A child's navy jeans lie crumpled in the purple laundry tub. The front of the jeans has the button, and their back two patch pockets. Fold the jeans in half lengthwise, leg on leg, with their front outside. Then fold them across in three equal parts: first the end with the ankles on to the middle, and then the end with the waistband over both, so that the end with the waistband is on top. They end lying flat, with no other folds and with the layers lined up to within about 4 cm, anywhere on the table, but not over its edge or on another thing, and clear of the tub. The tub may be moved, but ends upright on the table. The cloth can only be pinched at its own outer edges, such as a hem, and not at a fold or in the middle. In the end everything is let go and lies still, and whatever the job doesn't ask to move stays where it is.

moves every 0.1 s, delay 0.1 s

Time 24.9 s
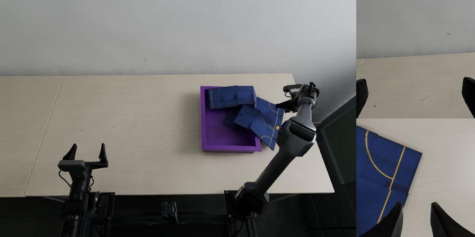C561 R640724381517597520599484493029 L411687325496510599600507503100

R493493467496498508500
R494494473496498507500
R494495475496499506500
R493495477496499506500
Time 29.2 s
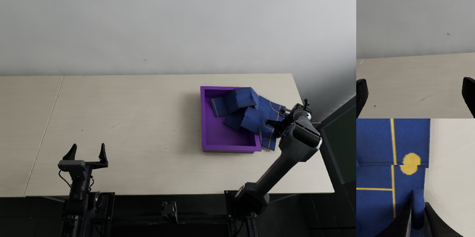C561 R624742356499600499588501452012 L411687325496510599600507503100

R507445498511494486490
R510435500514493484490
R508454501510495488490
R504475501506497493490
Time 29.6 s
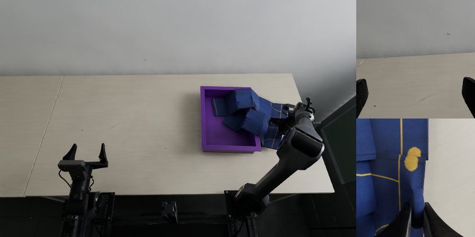C561 R626726355512599509590493457012 L411687325496510599600507503100

R501491501502498497490
R500496501
R500495502
R501495502
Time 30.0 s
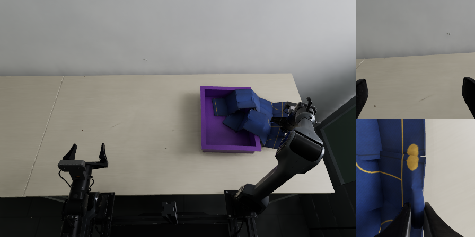C561 R626724355515598512590491458012 L411687325496510599600507503100

R501495501
R501496501
R501498501
hold
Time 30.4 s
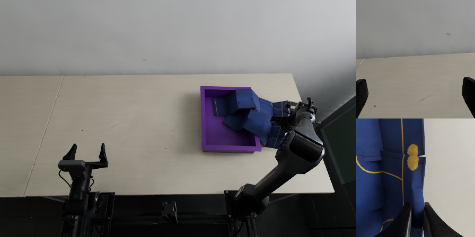C561 R626722355516598512590490458012 L411687325496510599600507503100

hold
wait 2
R494486501501494496490
R487473503501488491490
R482463504501483487490
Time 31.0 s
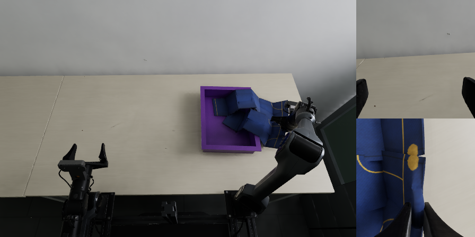C561 R626720356518597514592489461012 L411687324496510599600507503100

R480460504501481485490
R480461502501481485490
R481462502500481485490
R481462502500481485490
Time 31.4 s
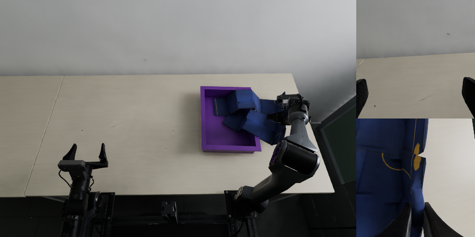C561 R619706358530593522595474481012 L411687324496510599600507503100

R481462501500481485490
R481462500499481485490
R481463500499482485490
R480462500499482485490
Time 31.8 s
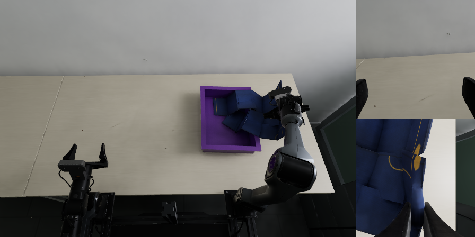C561 R613693360540586532590457501012 L411687324496510599600507503100

R480461500499482485490
R479459501500482485490
R478456502501483485490
R475449504505487486490
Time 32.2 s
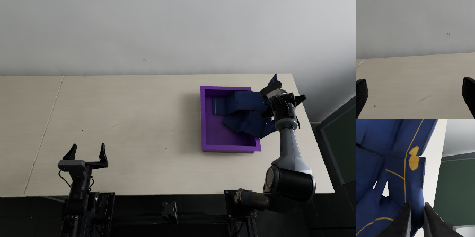C561 R607682361545580540581445518012 L411687324496510599600507503100

R473445504509490487490
R471441505511492488490
R470438505512493489490
R469437505513494490490
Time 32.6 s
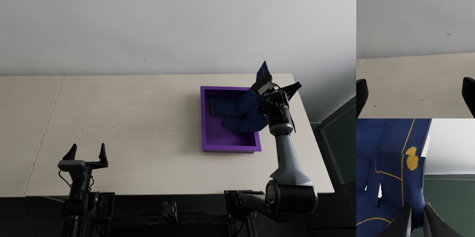C561 R596662364550567556566429526012 L411687324496510599600507503100

R469437504513494490490
R470437504513495490490
R470437504513495490490
R470437504514494490490
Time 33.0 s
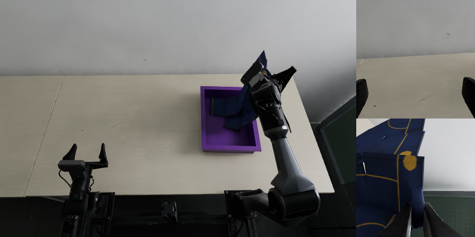C561 R584641366551551569554418521012 L411687324496510599600507503100

R470438505513494490490
R469440507513494490490
R469440507512494489490
R472445507512494489490
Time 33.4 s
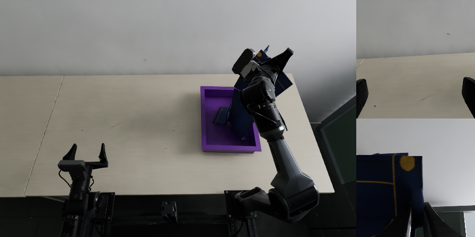C561 R573620368548534581543410512012 L411687324496510599600507503100

R474450506512494489490
R483463504510497496490
R489473503508499504490
R496484501508501513490
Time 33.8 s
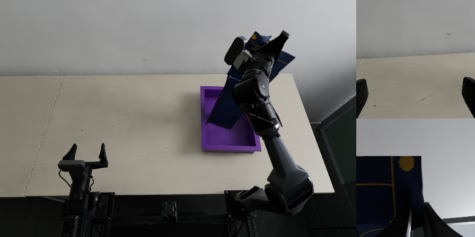C561 R566604370545519587534406503012 L411687324496510599600507503100

R500492500507501519490
R504501499506502524490
R506506499505503526490
R510507498505504525490
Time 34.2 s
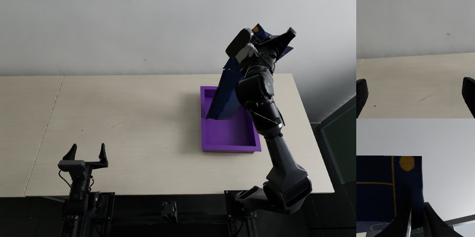C561 R565601369542520589550413496012 L411687324496510599600507503100

R510506496504504523490
R510504495504504520490
R509504495504503519490
R509504496504504519490
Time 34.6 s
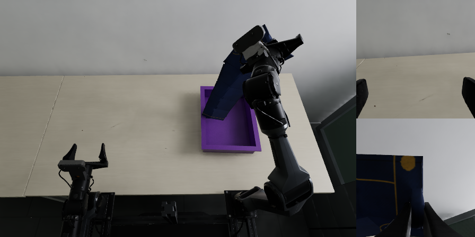C561 R568604369540525588567426491012 L411687324496510599600507503100

R508504496504504519490
R505503498503503514490
R503502499502502509490
R502501499501501505490
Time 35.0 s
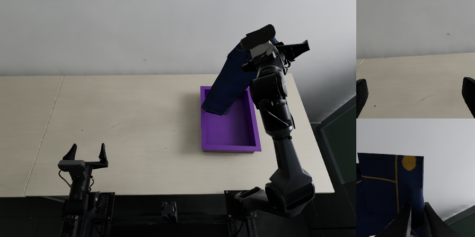C561 R570605368539529588577437486012 L411687324496510599600507503100

R502500499501501504490
R502500499501501503490
R502500499501501503490
hold
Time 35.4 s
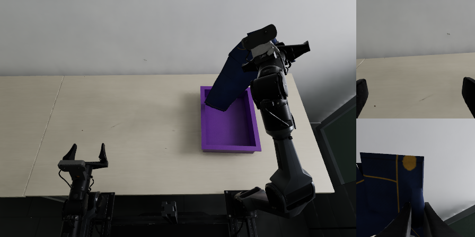C561 R570605368539529588578439486012 L411687324496510599600507503100

hold
hold
hold
hold
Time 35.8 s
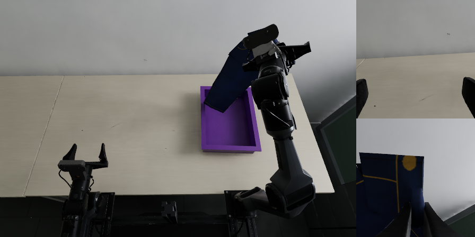C561 R570605367539529587579440485012 L411687324496510599600507503100

hold
hold
hold
hold
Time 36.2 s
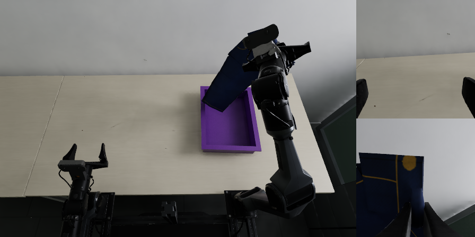C561 R570605367539529587579440485012 L411687324496510599600507503100

hold
hold
hold
hold
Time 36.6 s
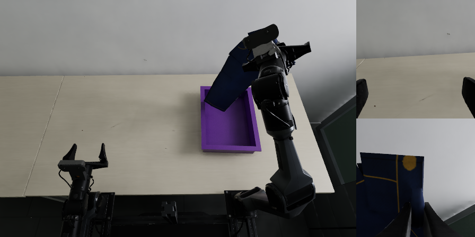C561 R570605367539529587579440485012 L411687324496510599600507503100

hold
hold
hold
hold
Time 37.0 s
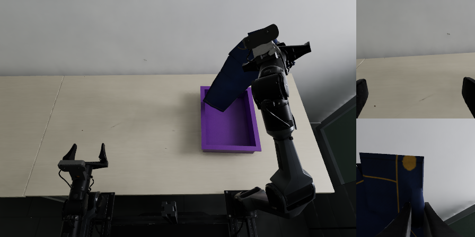C561 R570605367539529587579440485012 L411687324496510599600507503100

hold
hold
hold
hold
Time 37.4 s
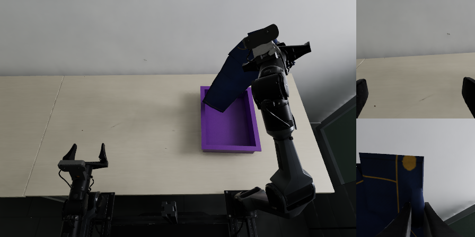C561 R570605367539529587579440485012 L411687324496510599600507503100

hold
hold
hold
hold
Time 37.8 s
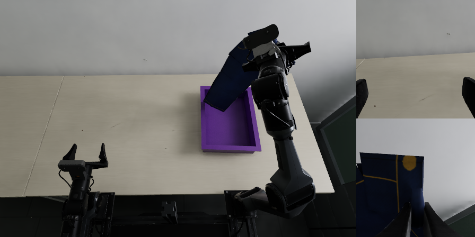C561 R570605367539529587579440485012 L411687324496510599600507503100

hold
hold
hold
hold
hold
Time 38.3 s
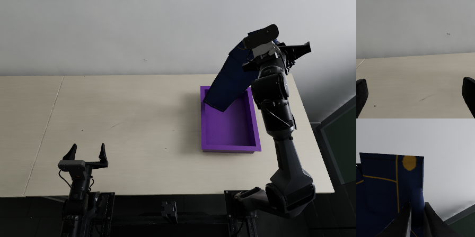C561 R570605367539529587579440485012 L411687324496510599600507503100

hold
hold
hold
hold
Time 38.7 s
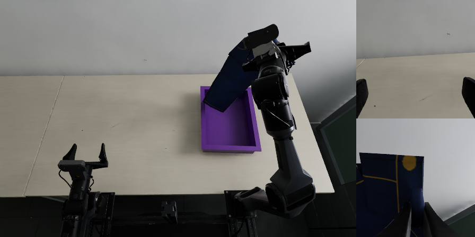C561 R570605367539529587579440485012 L411687324496510599600507503100

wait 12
R492513502497498500490 L500500500499500500500
R484526504494496500490 L500500500497500500500
R478535506492495499490 L500500500496500500500
R481526506495495500490 L500500500496500500500
R479525506495495500490 L500500501497500500500
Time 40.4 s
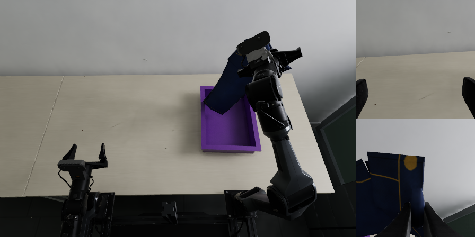C561 R568612368538534586579439489012 L411687324496511599600507503100

R476527505495494500490 L500500501497500499500
R472532505494493500490 L500500502497500499500
R478523504496495500490
R476521503496496501490 L501500503497500499500
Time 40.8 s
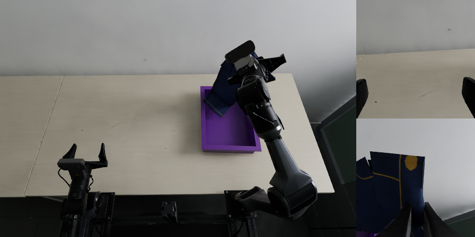C561 R561623369534541585578438499012 L411687325496514599600507503100

R472522502496497501490 L501501505496500499500
R467528502494497500490 L501500507496500499500
R465532502493497499490 L501499509497500498493
R464532501494497499490 L501497511498500498493
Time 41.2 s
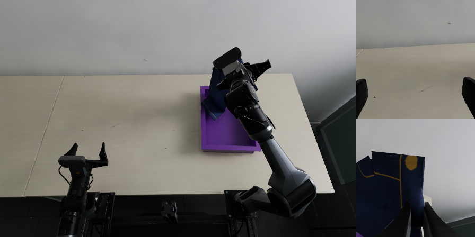C561 R552630369528546584580440506012 L411689326496520598600506503098

R464531500495496499490 L501497512498500497500
R476520501497498499490 L501496508
R476520500497498499490 L500496508499500498495
R471522500496497499490 L500497510498500498495
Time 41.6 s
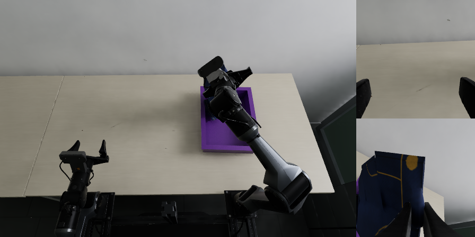C561 R542638369525550583579441512012 L412689329497523597600505502094

R465526499496496499490 L500498512497500497500
R475521500496498499490 L500497509498500497500
R476523498496498499490 L500497509497499497495
R474525497496498500490 L500499510495499497495
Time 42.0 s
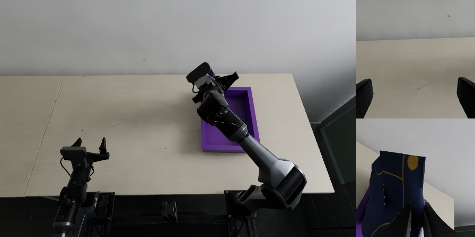C561 R532645369521554582579442518012 L412689332497528596600504502088

R470531496494498500490 L501500512493499497500
R467535494493499500490 L501501512491500498495
R468538493492499501490 L501503511489500498495
R470540491492500502490 L501505510487500498500
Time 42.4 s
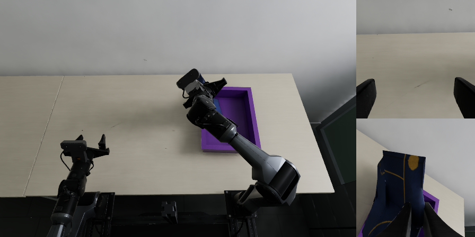C561 R523654368518558579580444523012 L412689335497536593600502502081

R481529493494500501490 L501505506491500498500
R480529492493501501490 L502505506490500499494
R477532492493500501490 L502506507489500499494
R474538490491501501490 L502506509487500499500
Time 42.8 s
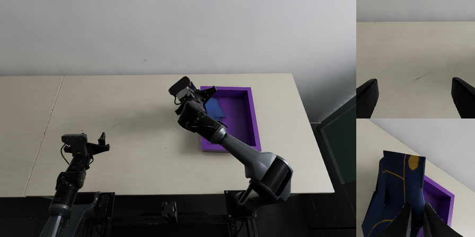C561 R517663365517564575581448526012 L412691337497546589600501503076

R481529492493501500490 L502505506491500499500
R481530491493501500490 L502505506490501500495
R480533490492501500490 L502506506489501500495
R476539489491502501490 L502506507487501500500
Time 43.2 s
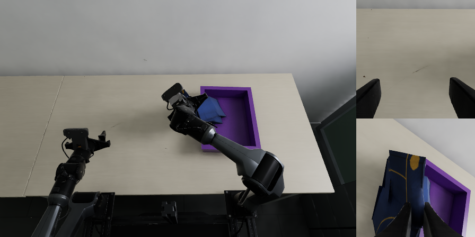C561 R510672363516569570582452529012 L412692340497556583600501503071

R482531491493502500490 L502505505490501499500
R482531491493502500490 L503505504489501499493
R480533491492502500490 L504506505487501499493
R477538489491503501490 L503506505485500499500
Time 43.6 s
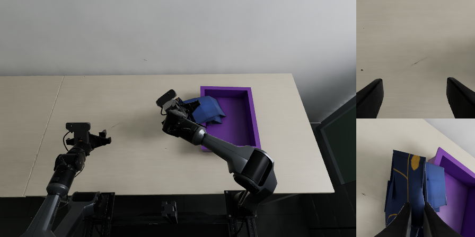C561 R504682360517575564584455531012 L413693342499566575600501501065

R482529491493502500490 L503505503489500499500
R482529491493502501490 L503506503488500499494
R479531491493503501490 L503507503486500499494
R477536490492503501490 L503507504485500499500
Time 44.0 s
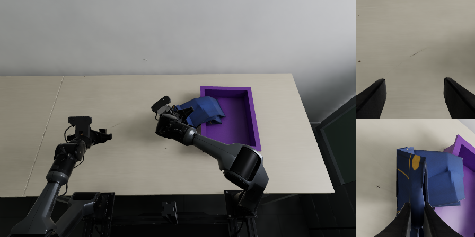C561 R498692358517580557585458532012 L413695343499576565600501501059

R476540490492503500490 L504508504485500499494
R476540489492503499490 L504510503485500499495
R480533490494503499490 L503508502488500499500
R481533490495503499490 L503509502489500499500
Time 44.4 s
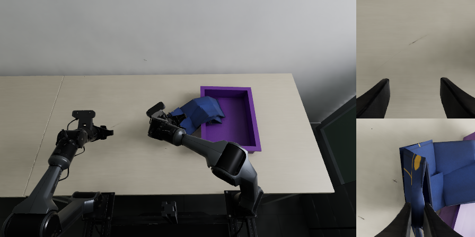C561 R492704355519584550586461532012 L414698345499586552600501501053

R480535490495503498490 L502510503489500499500
R479538490495503498490 L502512504488500499492
R479541489495503498490 L502512504488500499492
R486528492496502499490 L502509502492500499500
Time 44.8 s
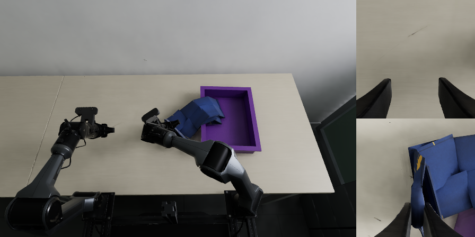C561 R486714353521586546587462531012 L414700346499590543600501501049

R492515494 L502505500495500500500
R495505496499500499525 L501502499
R497502498500500499525
R498503497500500499518
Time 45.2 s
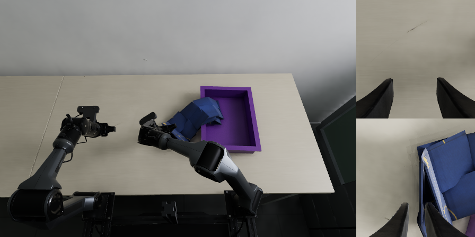C561 R483720352522587543587463531025 L414702347499593537600501501045

R499504497
R500503498
R500502499
hold
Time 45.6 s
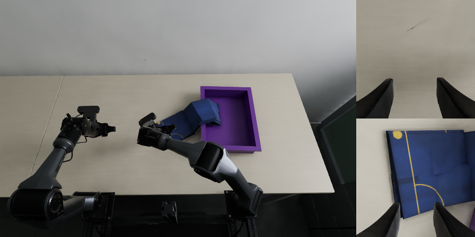C561 R482721351522587543587462531035 L414702347499593536600501501045

R500487493501499502500 L503501500
R499473487502497505500 L505502501
R498464484502497506500 L506502501
R511466485503500505500 L517506502497497499500
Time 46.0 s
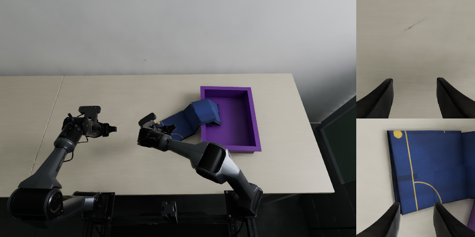C561 R482717349520587545588464532035 L416703347500594535600500501045

R527473488502503503500 L528509503495495498500
R539480489502506501500 L535511504494493497500
R543482494503506503500 L536512503494493498500
R544482497505504506500 L537512503494492499500
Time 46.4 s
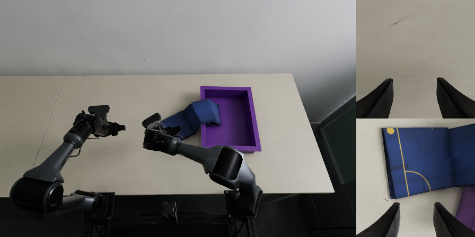C561 R489708344517587546590467529035 L425706348500595530600498505045

R544481499506503508500 L538512503493492499500
R531485501506502507500 L527509502495494500500
R531486500506501507500 L527509502495494500500
R534486499507501508500 L530510503495493500500
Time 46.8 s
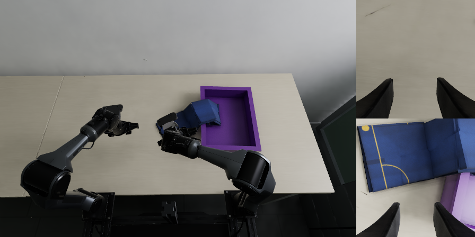C561 R501703342514586549593471524035 L436709348500597524599497512045

R541484498507501509500 L536512503494492500500
R531486500506501507500 L526509502495494500500
R531486500506501507500 L526509502495494500500
R534486499506500508500 L530510502495493500500
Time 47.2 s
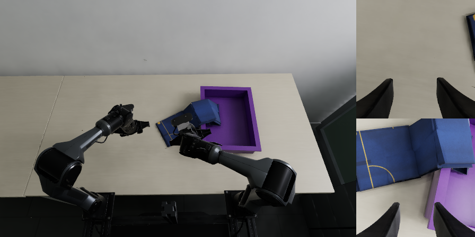C561 R513698341507584554595478521035 L448713350498598517598499519045

R540484498507501508500 L537512502494492499500
R531488499506500506500 L528509501495494499500
R531488498506500506500 L528509501494494499500
R534487498506500506500 L532510500493493498500
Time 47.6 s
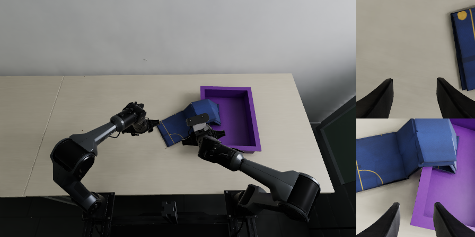C561 R523694340501581559597486517035 L457716351497599513597499524045

R538485497507500506500 L536511500493493498500
R530489497505500505500 L529509499494494498500
R525491496504500505500 L524508499495494499500
R522493497503499505500 L521506499496495499500
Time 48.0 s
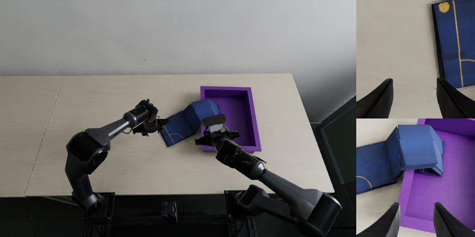C561 R535690339497576565599492514035 L469720352498600506595500531045

R520493497503499504500 L520506499496495499500
R516494497503498504500 L517505499496496499500
R513496497502498503500 L514504499496497499500
R510497498502498503500 L511503498497497499500
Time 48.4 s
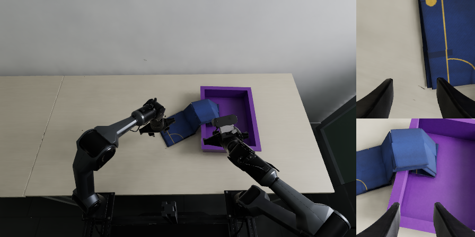C561 R541687338493574567599496514035 L475722353498600503594501535045

R509497498502499502500 L509502498497498500500
R508497498 L508501498498498500500
R508497499502499502500 L508501498498498499500
R508497499502499502500 L508502498498498499500
